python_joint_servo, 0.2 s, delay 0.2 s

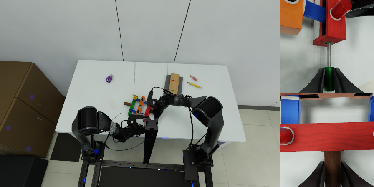R joints 42 106 -54 15 29 -46, 244 -48 29, 6 24 -97, 97 -25 0, 20. L joints -75 99 -21 -41 -29 -27, 136 26 35, 41 -52 -75, -20 -85 48, 13. Camera -179 21 1016, 49 3 -87, 4 -100 -1
right.servo_j([0.733, 1.852, -0.942, 0.260, 0.500, -0.800])
right.gripper.move(0.020)
left.servo_j([-1.314, 1.726, -0.370, -0.714, -0.501, -0.478])
left.gripper.move(0.013)

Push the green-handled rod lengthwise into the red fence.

right.gripper.move(0.000)
left.servo_j([-1.268, 1.744, -0.393, -0.650, -0.482, -0.493])
left.gripper.move(0.010)
